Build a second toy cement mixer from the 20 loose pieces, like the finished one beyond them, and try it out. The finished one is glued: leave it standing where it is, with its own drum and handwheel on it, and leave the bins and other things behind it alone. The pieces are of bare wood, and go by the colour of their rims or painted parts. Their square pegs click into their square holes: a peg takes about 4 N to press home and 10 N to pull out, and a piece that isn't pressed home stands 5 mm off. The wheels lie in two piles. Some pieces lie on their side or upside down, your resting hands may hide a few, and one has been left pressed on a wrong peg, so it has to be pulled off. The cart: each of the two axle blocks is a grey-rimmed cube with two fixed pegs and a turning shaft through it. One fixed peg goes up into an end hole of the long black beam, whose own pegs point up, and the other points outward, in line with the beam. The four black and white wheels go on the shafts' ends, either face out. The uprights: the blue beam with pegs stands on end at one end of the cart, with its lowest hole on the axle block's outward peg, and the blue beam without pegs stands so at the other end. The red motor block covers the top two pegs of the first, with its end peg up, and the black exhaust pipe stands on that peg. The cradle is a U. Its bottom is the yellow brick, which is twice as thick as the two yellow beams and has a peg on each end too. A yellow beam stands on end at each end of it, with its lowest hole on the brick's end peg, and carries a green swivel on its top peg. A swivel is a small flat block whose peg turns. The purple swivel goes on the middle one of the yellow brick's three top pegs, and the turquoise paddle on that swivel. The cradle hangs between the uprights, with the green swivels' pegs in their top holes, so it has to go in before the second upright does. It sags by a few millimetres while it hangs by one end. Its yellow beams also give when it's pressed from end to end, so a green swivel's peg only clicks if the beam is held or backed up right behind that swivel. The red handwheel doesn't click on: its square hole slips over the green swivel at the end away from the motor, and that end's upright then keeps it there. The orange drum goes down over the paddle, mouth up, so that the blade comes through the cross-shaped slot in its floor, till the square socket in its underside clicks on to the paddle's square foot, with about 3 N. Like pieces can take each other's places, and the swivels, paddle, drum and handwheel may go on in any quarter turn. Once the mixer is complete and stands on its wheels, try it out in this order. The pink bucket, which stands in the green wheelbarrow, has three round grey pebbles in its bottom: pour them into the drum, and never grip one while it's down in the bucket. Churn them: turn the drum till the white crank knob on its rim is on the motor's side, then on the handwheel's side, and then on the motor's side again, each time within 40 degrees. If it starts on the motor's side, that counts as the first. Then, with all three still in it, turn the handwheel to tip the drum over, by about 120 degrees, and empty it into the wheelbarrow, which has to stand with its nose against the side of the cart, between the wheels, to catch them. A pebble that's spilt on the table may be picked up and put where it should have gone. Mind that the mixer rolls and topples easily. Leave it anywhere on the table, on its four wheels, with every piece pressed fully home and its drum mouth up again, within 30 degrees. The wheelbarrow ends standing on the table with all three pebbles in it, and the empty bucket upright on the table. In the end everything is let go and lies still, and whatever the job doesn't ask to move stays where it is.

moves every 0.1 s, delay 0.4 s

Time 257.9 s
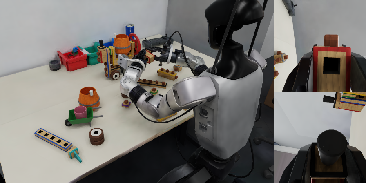C535 R508612490403489522493598519031e577627444 L507611481528489595508401486031e517624404

R513501521499508500490 L481502496499494500490
R513501521500508500490 L481502496500494500490
R513501521500508500490 L481502496500494500490
R513501521499508500490 L481502496499494500490
R513501521499508499490 L481502496499494500490
R513501521499508499490 L481502496499494499490
R515501524499509499490 L479502496497493501490
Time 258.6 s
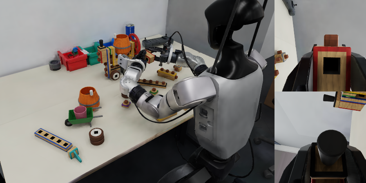C535 R508612490403489521493598519031e577627444 L507611481528489595508401486031e517624404

R516501526499510500490 L477502495495493503490
R516501526499510500490 L477502496497496502490
R516501526500510500490 L477502497500499499490
R516502526500510499490 L477505497503496496490
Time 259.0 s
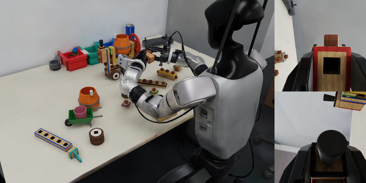C535 R508612490403489521493598519031e577627444 L507611481529489595508401487031e516624404

R516502526499510499490 L478505496504491494490
R516501526499510500490 L478503495502486497490
R515500525499510500490 L478502495499485500490
R502501501 L497498498498496503490
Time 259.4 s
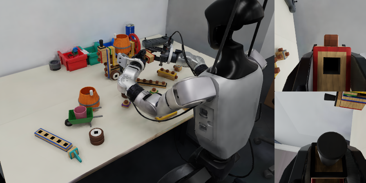C535 R508612490403489521493598519031e578627445 L507611481533490594508401486031e515624404

L497497500498501503490
L497500500498502501490
L498501499
L499500499
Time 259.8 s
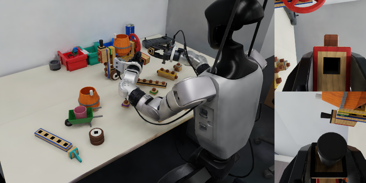C535 R513612497405490530495598519031e579627446 L502612480520488597507401486031e516625402

hold
hold
hold
hold
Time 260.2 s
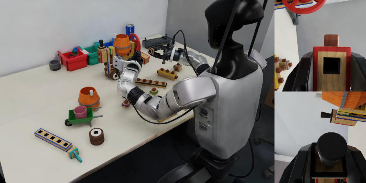C535 R513612497405490530495598519031e579627446 L501611480522490597509401488031e515625403

hold
hold
R503500495504495500490 L504501496501504503490
R506500489508489499490 L510503491502508506490
R509500479514481499490 L517506486504513509490
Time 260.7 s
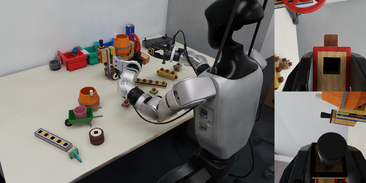C535 R513612497405490531495598519031e579627446 L501612480522490597509401488031e515625403

R510501472516475499490 L523510483504516511490
R512501468519472498490 L527514480504519513490
R513501467519470498490 L529514478504521514490
R513502467519470497490 L530515477504522514490
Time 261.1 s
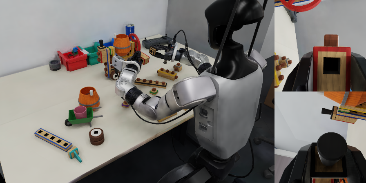C535 R515612495403488521494596527031e583625450 L503611477529488595513402484031e513624401

R514504469519471497490 L530515476504522514490
R515504471518472497490 L530515476505522515490
R515503473518474498490 L529514475505522515490
R513504478514479498490 L527513477505520514490
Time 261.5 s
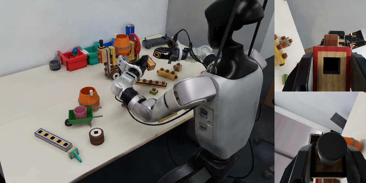C535 R518611484402490483483587546031e590619458 L511614470553489584524407473031e508622397

R511504482512484499490 L524511479505518513490
R506504486507491500490 L520508483505515511490
R503503488504497501490 L515507486505512510490
R501500494 L508503492504507506490
